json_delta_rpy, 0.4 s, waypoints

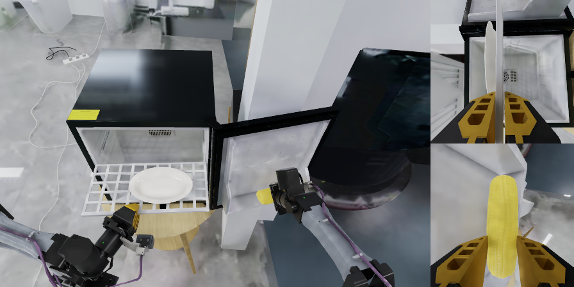R 433 -161 175, 59 14 -79, -64 -51 -57, 38. L 162 238 314, 99 -16 0, 1 1 -100, 8. Camera -114 -39 991, 65 15 -75, 29 -96 6

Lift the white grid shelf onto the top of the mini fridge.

{"right": {"position": {"x": -2.7, "y": 0.9, "z": 2.1}, "rotation": {"roll": -0.5, "pitch": 0.1, "yaw": 0.9}, "grip": 0.00}, "left": {"position": {"x": -36.7, "y": -44.2, "z": -35.2}, "rotation": {"roll": 0.5, "pitch": -0.2, "yaw": -11.4}, "grip": 0.00}}
